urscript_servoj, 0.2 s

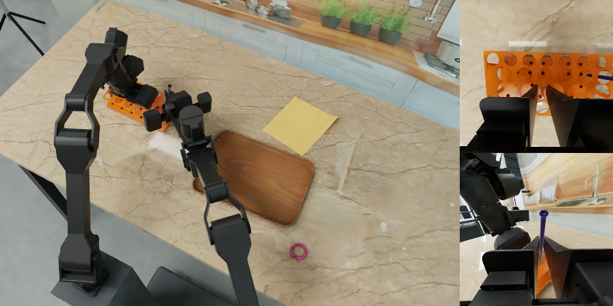R joints 44 150 112 36 -10 5, 495 291 128, 58 81 -3, 81 -58 -10, 4. L joints 23 136 122 -62 6 24, 485 414 50, 25 0 -97, -3 -100 -1, 10. Camera -89 -191 1036, 46 23 -86, 45 -89 0
servoj([0.7630, 2.6131, 1.9548, 0.6323, -0.1818, 0.0950]) # right
rq_move(243) # right
servoj([0.4012, 2.3803, 2.1288, -1.0781, 0.0991, 0.4146]) # left
rq_move(225) # left

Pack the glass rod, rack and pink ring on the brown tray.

servoj([0.7511, 2.4703, 1.8642, 0.5701, -0.1796, 0.1218]) # right
rq_move(255) # right
rq_move(255) # left
